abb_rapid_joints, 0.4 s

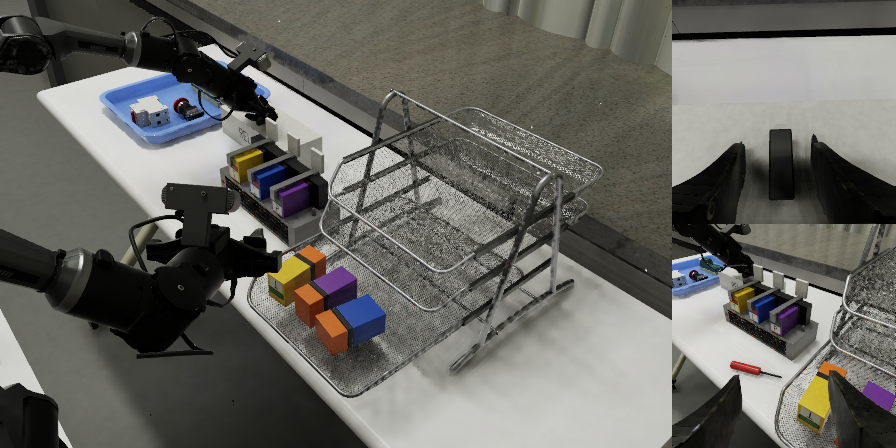R joints -17 71 -26 -82 -57 50, 301 -202 195, 72 62 -31, 67 -75 4, 54. L joints -8 136 -107 15 24 -21, 615 225 84, 71 2 -70, 2 -100 -1, 45. Camera 4 -789 704, 49 63 -61, 79 -61 1
T_ROB_R: MoveAbsJ [-17.1,70.9,-26.4,-81.8,-56.9,49.9], vmax, fine, tool0;
T_ROB_R: g_MoveTo 53.6;
T_ROB_L: MoveAbsJ [-8.1,135.6,-107.3,15.1,24.0,-21.3], vmax, fine, tool0;
T_ROB_L: g_MoveTo 44.6;

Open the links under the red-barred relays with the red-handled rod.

T_ROB_R: MoveAbsJ [-16.5,72.1,-26.2,-79.8,-55.8,50.3], vmax, fine, tool0;
T_ROB_R: g_MoveTo 54.2;
T_ROB_L: MoveAbsJ [-8.4,124.0,-94.5,14.0,21.0,-22.2], vmax, fine, tool0;
T_ROB_L: g_MoveTo 45.0;
